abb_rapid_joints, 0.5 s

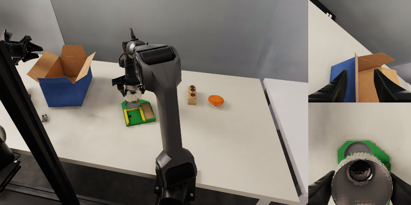R joints 32 112 -84 1 55 8, 365 -73 95, 20 8 -98, 40 -92 0, 74. L joints 40 103 -65 -82 50 55, 445 394 187, 82 -37 -44, 11 -65 75, 40. Camera -316 -294 630, 75 15 -64, 20 -98 1
T_ROB_R: MoveAbsJ [32.4,112.0,-83.6,0.6,54.8,8.1], vmax, fine, tool0;
T_ROB_R: g_MoveTo 74.1;
T_ROB_L: MoveAbsJ [40.5,102.8,-65.1,-81.5,49.9,55.1], vmax, fine, tool0;
T_ROB_L: g_MoveTo 39.9;

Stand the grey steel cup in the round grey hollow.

T_ROB_R: MoveAbsJ [32.6,114.7,-86.2,0.5,53.6,6.8], vmax, fine, tool0;
T_ROB_R: g_MoveTo 67.0;
T_ROB_L: g_MoveTo 39.7;
